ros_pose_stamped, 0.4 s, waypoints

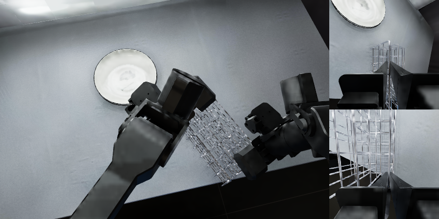R 256 -245 96, 10 22 -97, 38 -91 -17, 1. L 368 -79 162, 48 -30 -82, 34 -80 49, 2. Camera 155 -1 753, 35 -8 -93, -22 -98 0
right_pose: {position: {x: 0.2556, y: -0.2452, z: 0.0962}, orientation: {x: -0.974, y: -0.190, z: -0.071, w: 0.099}}
right_gripper: {position: 0.0006}
left_pose: {position: {x: 0.3684, y: -0.0786, z: 0.1622}, orientation: {x: 0.926, y: 0.232, z: 0.207, w: 0.214}}
left_gripper: {position: 0.0021}

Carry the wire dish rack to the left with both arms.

right_pose: {position: {x: 0.2549, y: -0.2454, z: 0.1514}, orientation: {x: -0.973, y: -0.193, z: -0.072, w: 0.101}}
right_gripper: {position: 0.0000}
left_pose: {position: {x: 0.3678, y: -0.0788, z: 0.2184}, orientation: {x: 0.924, y: 0.235, z: 0.210, w: 0.216}}
left_gripper: {position: 0.0000}
